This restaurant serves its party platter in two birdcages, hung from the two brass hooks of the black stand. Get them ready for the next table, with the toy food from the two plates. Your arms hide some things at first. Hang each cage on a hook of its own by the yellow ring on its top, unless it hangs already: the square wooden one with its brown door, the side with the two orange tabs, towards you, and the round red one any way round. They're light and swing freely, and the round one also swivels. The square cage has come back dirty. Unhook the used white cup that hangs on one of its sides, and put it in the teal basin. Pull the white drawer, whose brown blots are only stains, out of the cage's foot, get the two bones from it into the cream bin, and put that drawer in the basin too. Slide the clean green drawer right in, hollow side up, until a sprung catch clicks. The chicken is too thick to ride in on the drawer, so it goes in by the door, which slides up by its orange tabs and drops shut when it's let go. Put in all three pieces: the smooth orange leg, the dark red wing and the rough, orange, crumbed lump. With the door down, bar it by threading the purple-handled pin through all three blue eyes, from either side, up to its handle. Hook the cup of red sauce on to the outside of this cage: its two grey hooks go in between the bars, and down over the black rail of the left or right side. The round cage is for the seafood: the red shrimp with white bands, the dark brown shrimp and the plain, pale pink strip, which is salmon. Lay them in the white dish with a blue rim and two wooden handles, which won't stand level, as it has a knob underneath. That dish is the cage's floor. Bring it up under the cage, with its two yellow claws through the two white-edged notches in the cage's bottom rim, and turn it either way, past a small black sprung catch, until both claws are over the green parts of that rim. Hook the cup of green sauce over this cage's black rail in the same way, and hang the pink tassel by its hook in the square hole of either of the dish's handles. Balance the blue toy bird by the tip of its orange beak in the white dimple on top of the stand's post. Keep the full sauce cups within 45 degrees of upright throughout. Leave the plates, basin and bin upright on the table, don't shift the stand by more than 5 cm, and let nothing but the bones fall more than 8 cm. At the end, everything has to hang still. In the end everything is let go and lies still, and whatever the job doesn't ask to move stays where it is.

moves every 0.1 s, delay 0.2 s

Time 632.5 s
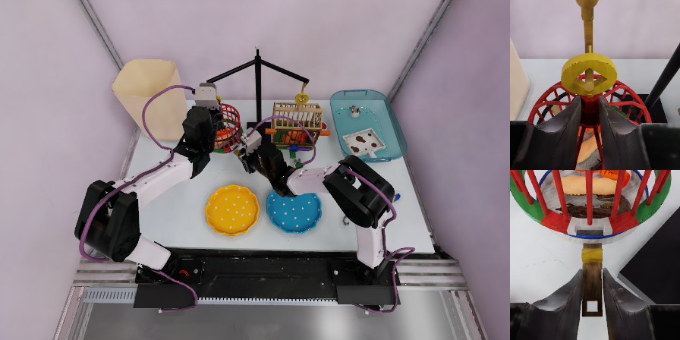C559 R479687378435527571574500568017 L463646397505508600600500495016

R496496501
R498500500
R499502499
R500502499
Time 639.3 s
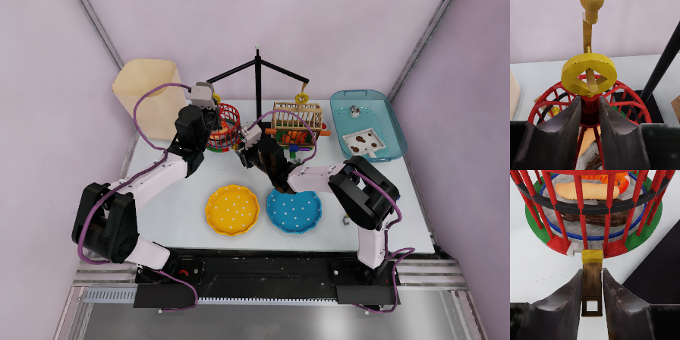C559 R478680379434522572574502568017 L462646398516508598599499484016

L502499498500509501490
L501500498500507501490
L501500498500506501490
L501500498501504501490
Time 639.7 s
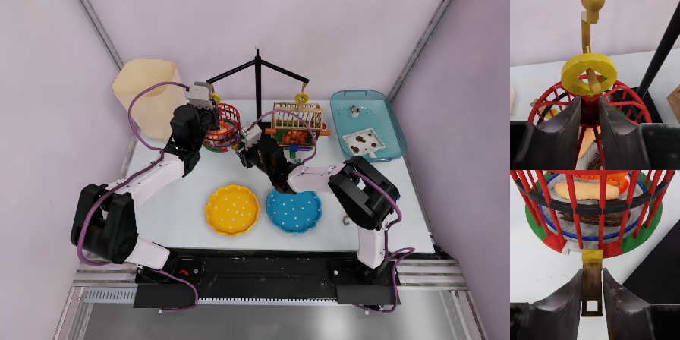C559 R478680379434522572574502568017 L463646398523508597597499477016

L501500498501503501490
L501499498
hold
hold
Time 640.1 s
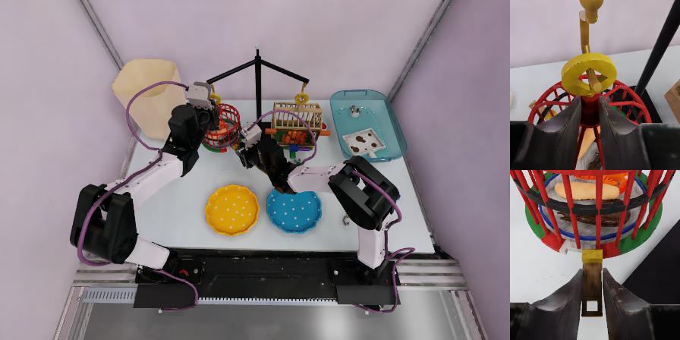C559 R478680379434522572574502568017 L463647398525508596597499475016

hold
hold
hold
hold
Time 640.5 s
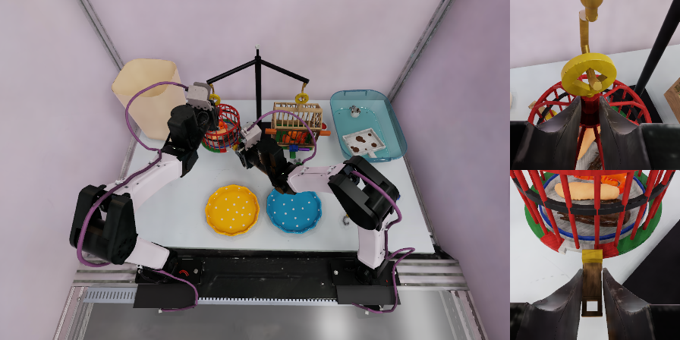C559 R478680378434522571574502568017 L463647397526508596597499474016

hold
R501501500
R501502500
R501502500
R501502500 L500499500500503500490
R501502500 L500499500500505500490
R501502500 L501499500500510500490
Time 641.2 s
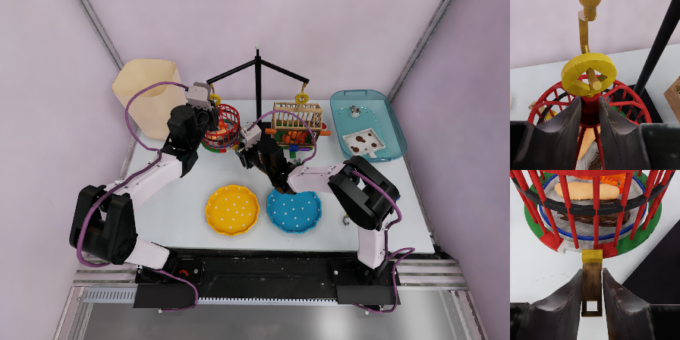C559 R478680378434522571574502568017 L463647397526508596596500474016

R500502499 L501499500500513500490
R500502499 L501499499500517500490
R499502499 L501499499500519500490
R500502499 L502499500500521500490
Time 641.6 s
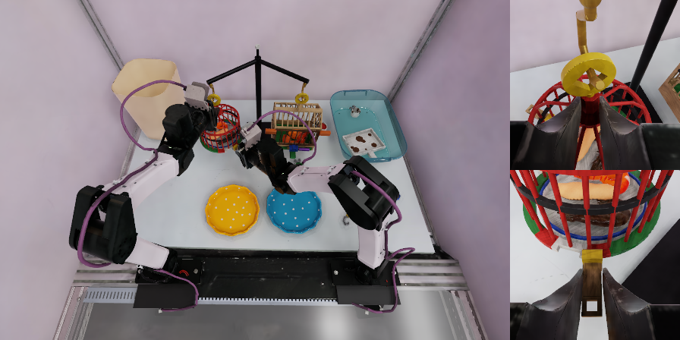C559 R478680378434522572574502568017 L463647397536508593593499464016

L503499501500522500490
R501502501 L505500502500522500490
R502502501 L506500504500523500490
R502502501 L506500504499523500490
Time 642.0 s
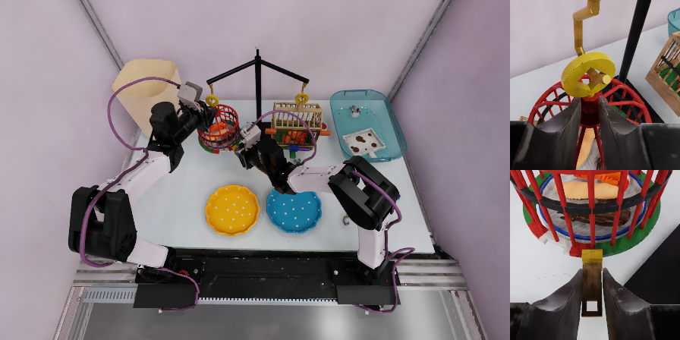C559 R477680378432522570572502569017 L462646396553507584585499447016

R501502501 L505500504499523500490
L504500504499522500490
L504500503499521500490
L504500503499516500490
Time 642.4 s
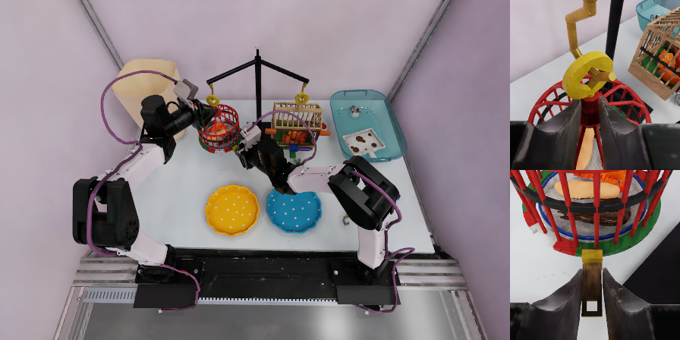C559 R477680378433522571573502569017 L462646396568507573573499431016

L503501503499512499490
L502501504499507499490
L502500504499504499490
L502500505498502499490
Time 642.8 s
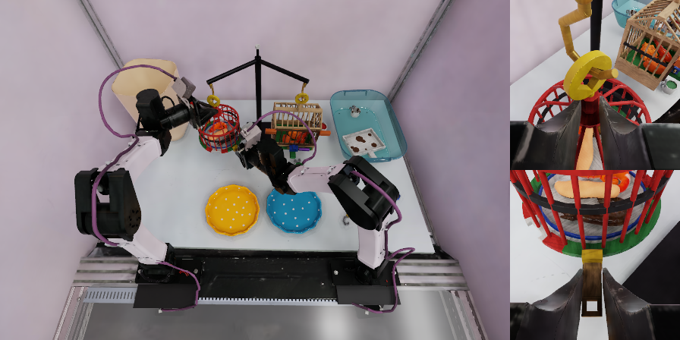C559 R478680378433522571573502568017 L463646396581507559559500419016

L501500505
L501501505
L501500505
L500500504
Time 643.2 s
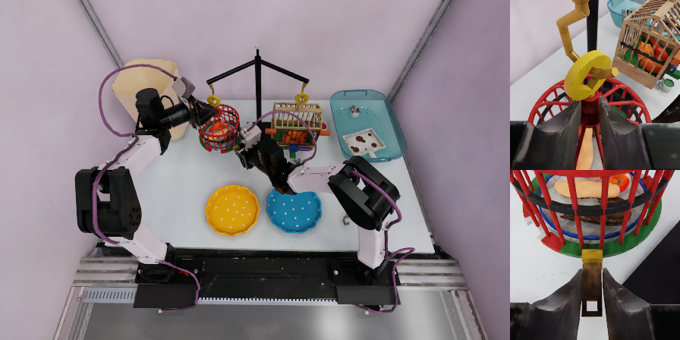C559 R478680378433522571573502568017 L463646396582507557557500418016

L499501503
L499500503
L499500502
L499500502
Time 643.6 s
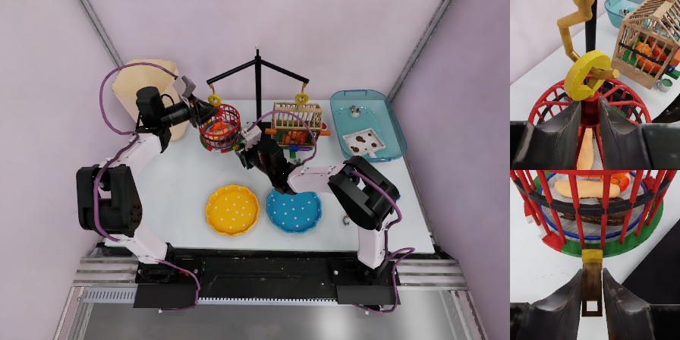C559 R478680378433522571573502568017 L464646396583507555555499417016

L499500502
L498500502
L498500502
L498500502
hold
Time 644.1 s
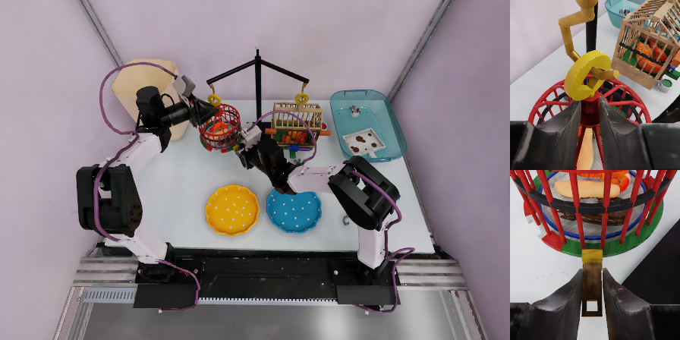C559 R478681378433523571573502568017 L463646397583507556556499417016

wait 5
R500500500500500500520
R500500500500500500520
R500500500500500500518
hold
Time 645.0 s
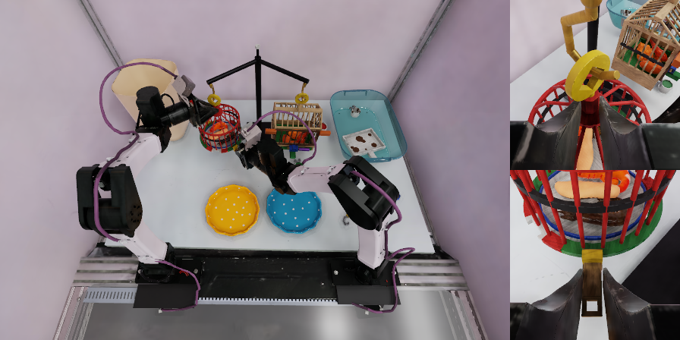C559 R478680378434522571573502568025 L463646397582507556557497418016

hold
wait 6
R502496498 L500500500501501501527
R504492496501500501500 L501500499501501501527
R510489490500500500500 L501500500501501501525
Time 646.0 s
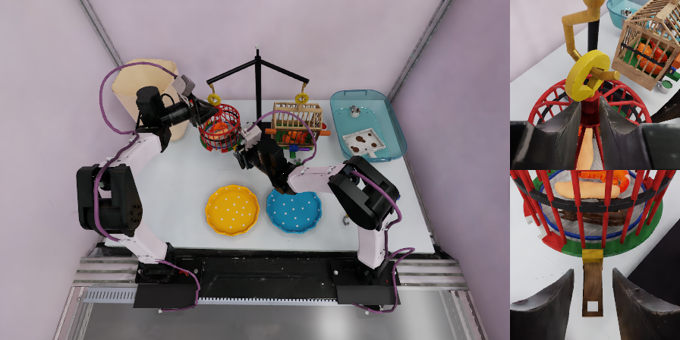C559 R478680378434522571573502568035 L463646397582507557557497418016

R516487484 L501503499
R528481478499502499500 L501504498
R536476476499503499500 L501504498
R529479482499503499500 L501504498
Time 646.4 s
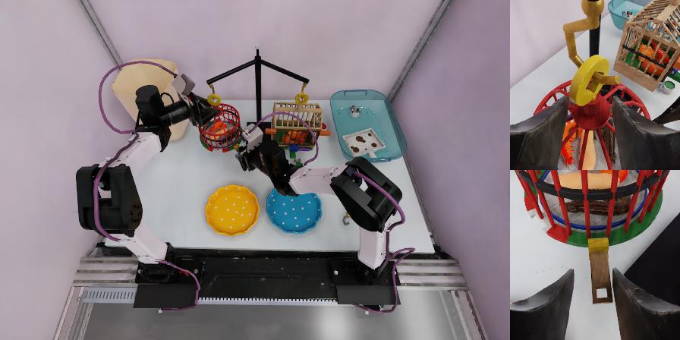C559 R480681376434524571573502568035 L463645397582507557557499418041

R532485483498504498500 L499502495
R538493485496505497500 L498501492499502499500
R542501484494506495500 L497499491
R548496486494508495500 L491500490498500500500
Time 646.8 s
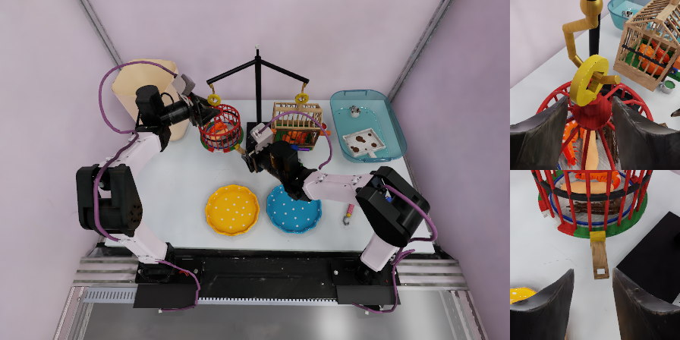C559 R487673370434522571573502568035 L463645397582507556556500417041

R548492487495509496500 L486501489497498500500
R551495486494509496500 L483501487496496500500
R554498485493510496500 L484498482495493500500
R554500485493510495500 L486494478495490500500
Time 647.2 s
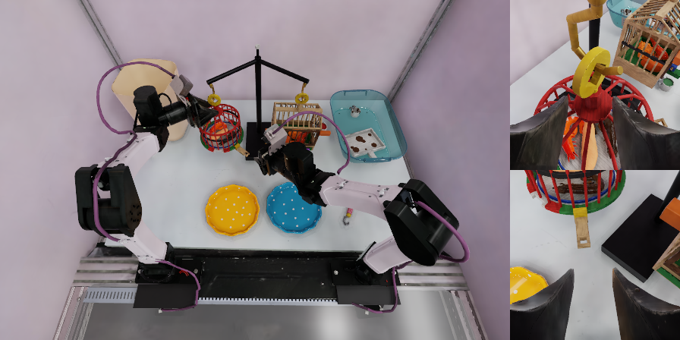C559 R498669366438526574577502564035 L461646397582508556557498418041

R553502484492509495500 L487492477495488501500
R552503483492509495500 L493492476494484501500
R552503483492509495500 L500494476493482501500
R550505481491508495500 L506498475491481501500
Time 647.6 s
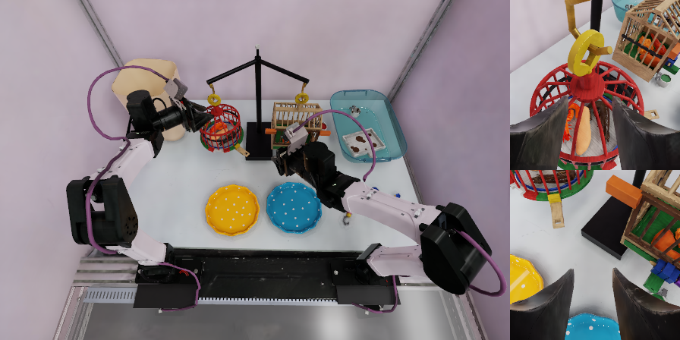C559 R513665362444528578582502557035 L458645391578510561562496422041

R549505480491507495500 L514500476491481501514
R549506480491506495500 L517503478492480501514
R546507479491505495500 L516506480492479501511
R545507478491504495500 L516512484492478501500
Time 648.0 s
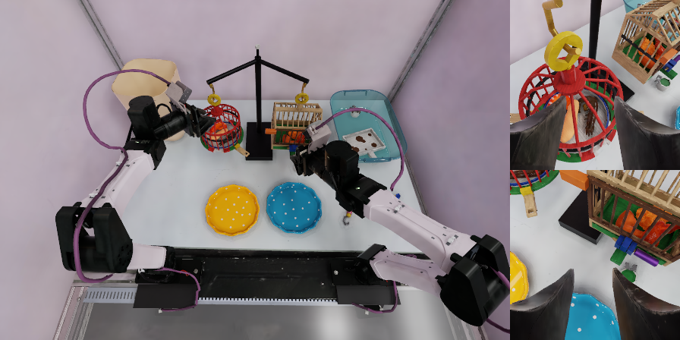C559 R527660360453531583587502549035 L461642384569514571572496431050

R544506477491503495500 L515515488492478501500
R541505478491503495500 L513517491493478501500
R540501479492502496500 L514520493493478501500
R538496480493501497500 L515521494494477501500
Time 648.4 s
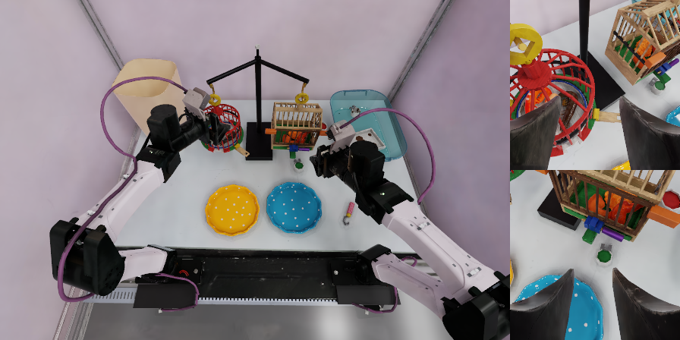C559 R542657356460534585591502542035 L471644378559520578580494440055

R536491482495501497500 L515519496495477501500
R535486482496501498500 L517525497495477501500
R534487481496500498500 L518530499494476502500
R534488482496500498500 L519529500495476502500
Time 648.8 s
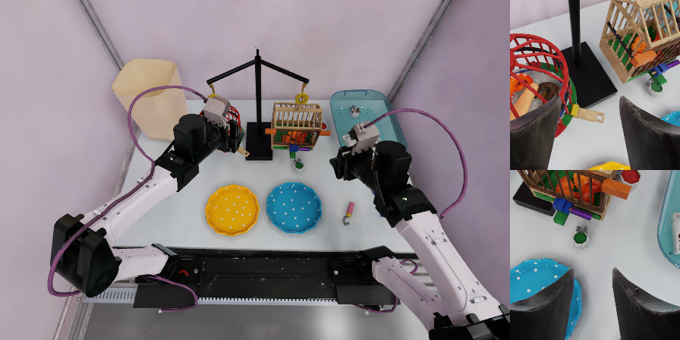C559 R556655352467539586594502535035 L481649374548526583587495451055

R534488483496501498500 L521523499496476501500
R532488483497501498500 L522515499498476500500
R532486484497502499500 L523510498499476499500
R521489487 L513506500500480498500
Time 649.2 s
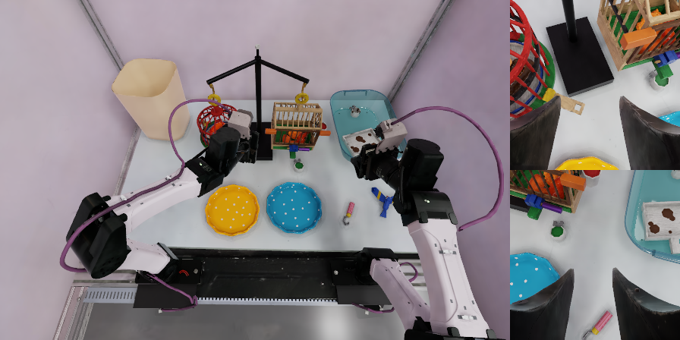C559 R570650350475540588596501527035 L491661372534536587593498464055

R517491489498500500500 L513510498500480499500
R515494491498500500500 L514513497500479500500
R520493491498502500500 L523516495499478500500
R517493493 L519514494499482500500
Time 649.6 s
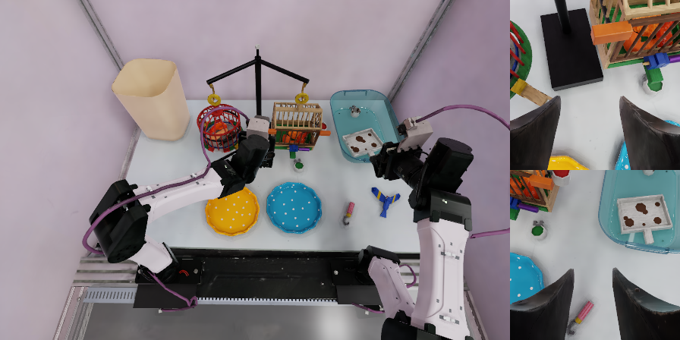C559 R580645347482540590598499520035 L500666370522539590597499477055

R509493494499500500500 L515517495499482500500
R504495495498499501500 L513518497500480501500
R505495495498500501500 L519520497501479501500
R504496496 L513517496501483501500
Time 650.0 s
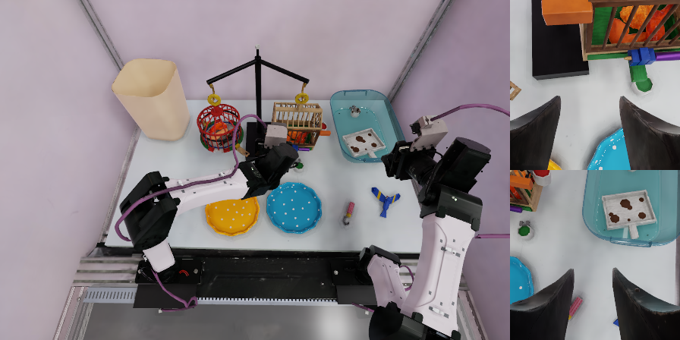C559 R587644346488541591599498514035 L510672368511542590599501488055

R500498496 L511521494501484502500
R496500496499497501500 L509521497501483502500
R495499496499497501500 L517521502502482501500
R496499496 L518529502502482502500
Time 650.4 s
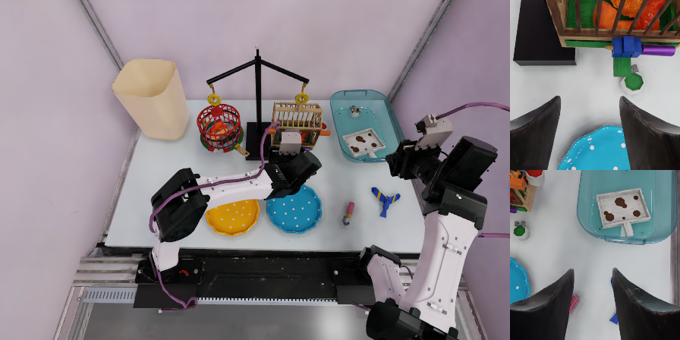C559 R589643346490541590599498512035 L519679367500544590600502499055

R496499496 L516534498501483503500
R496499497 L510528498502485503500
R497499498 L507524500503486503500
R498499499 L503518501504488503500
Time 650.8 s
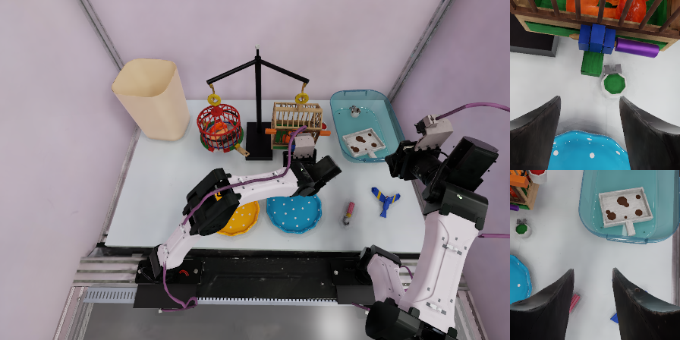C559 R589643345488542590599498514035 L529689368490546588599501511055

L504514502504489503500
L500510501504491503500
L498508500504493504500
L495505500505494504500
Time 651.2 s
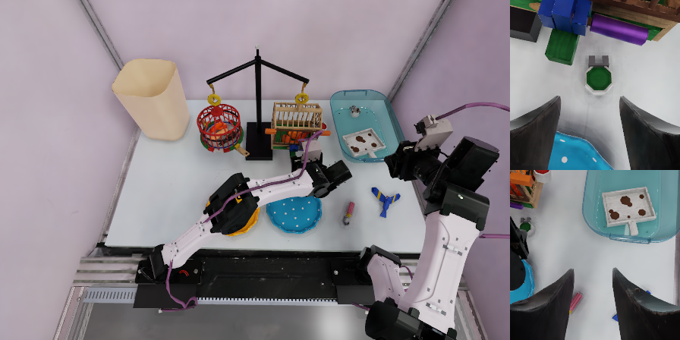C559 R588642345487542590599499515035 L535696370483547587598500519055

L497502501505495503500
L498501502506495503500
L499501502506495503500
L496500501506496503500
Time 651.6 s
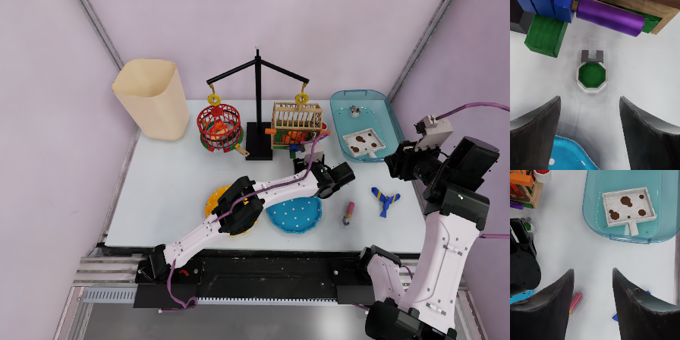C559 R588642345487542590599499515035 L537699370481548586598500522055

L496500500505496503500
L496499500505496503500
L497499501505496503500
L495499500505496504500
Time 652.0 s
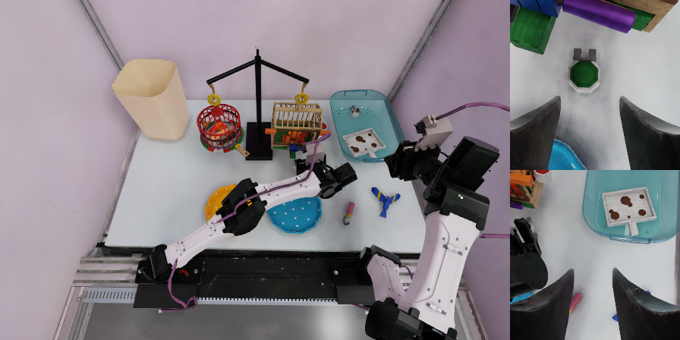C559 R588642345487542590599499515035 L539701371481547586597498523055

L491499499505497505500
L491497499505497505500
L491496499505497504500
L492494500506497504500
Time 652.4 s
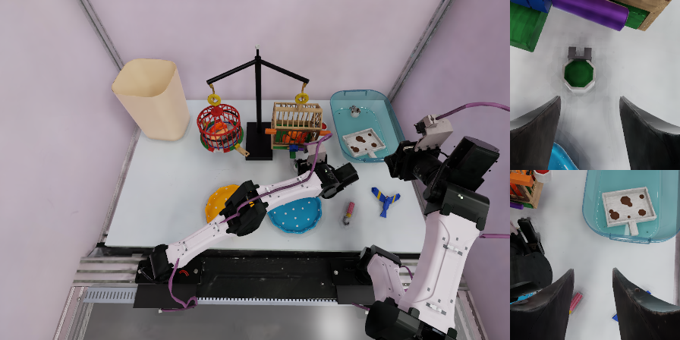C559 R588642345487542590599499515035 L540702371480548586597497524055

L493495500505498503500
L494496500504498503500
L495498500502499502500
L499494502
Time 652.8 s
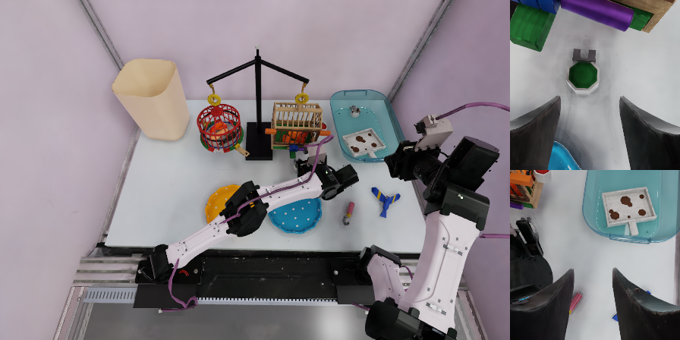C559 R588642345487542590599499515035 L539702371477544587597499525055

L500495501
L501496501
L501496501
L501496501
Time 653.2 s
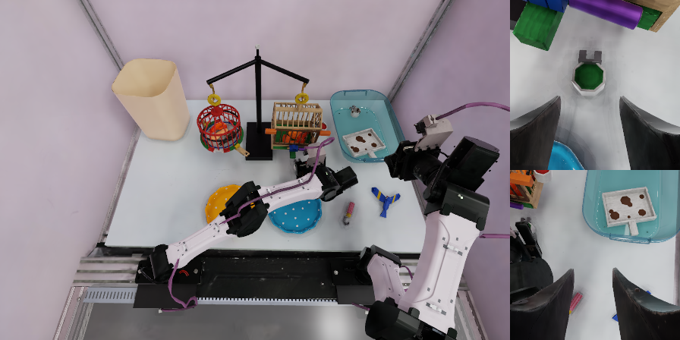C559 R588642345487542590599499515035 L538702371476542587596501526055

L501496501
L501497500
L501497500
L502497500
L502495500
L503494500
L503494500
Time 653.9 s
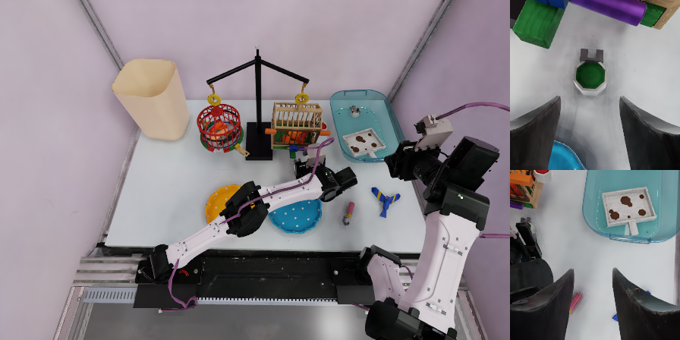C559 R588642345487542590599499515035 L538702371476542587596501526055

L502495500
L502495500
L502496500
hold
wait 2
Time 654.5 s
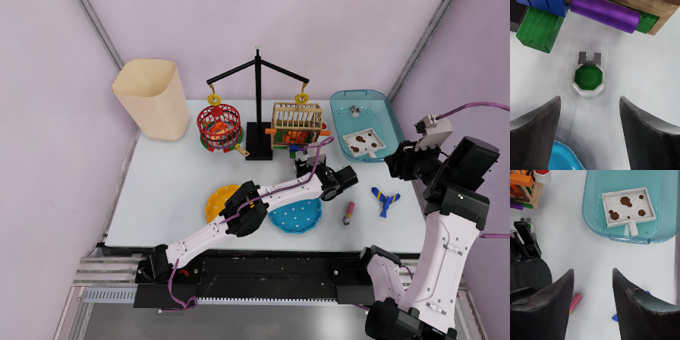C559 R588642345487542590599499515035 L538701371476542587596500526055

hold
L499503503
L497504506
L495507509
L493510511500502501500
L492512515500503501500
L492512518500503501500
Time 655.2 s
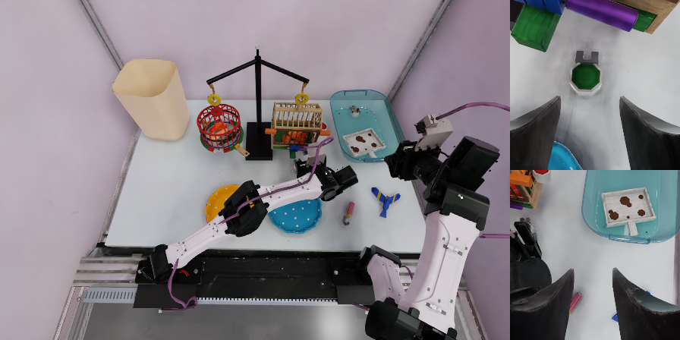C559 R588642345487542590599499515035 L539701371477543588597499526055

L496508517
L499507515
L498507512500502500500
L497508510
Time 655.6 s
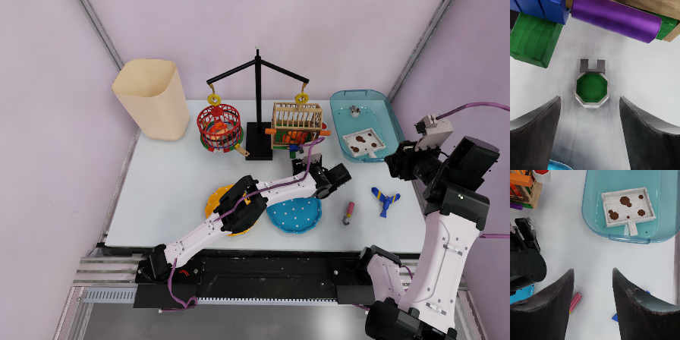C559 R588642345487542590599499515035 L536705375479543588597500524055

L495508508
L495507509
L495508509
L495508507
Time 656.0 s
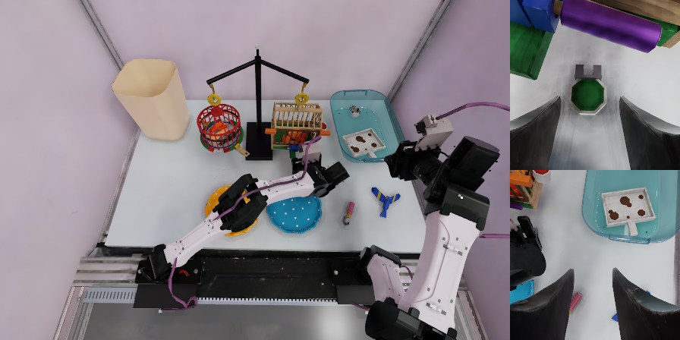C559 R588642345487542590599499515035 L536706377481543588598499522055

L494509506
L494510505
L494510504
L494510504
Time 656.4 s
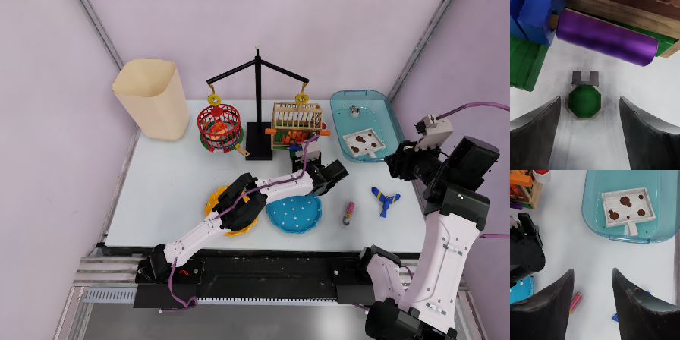C559 R588642345487542590599499515035 L537706378481542589598498522055

L494510503
L494510503
L494510503
L494510503
L494510503
L495509502
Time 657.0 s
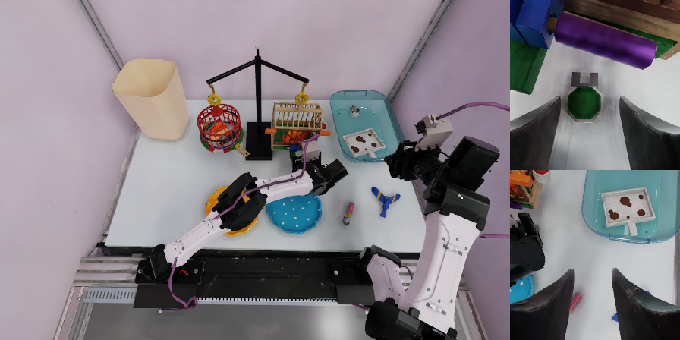C559 R588642345487542590599499515035 L537706379481542589598498522055

L497508500
L499507498
L500506498
L500506498
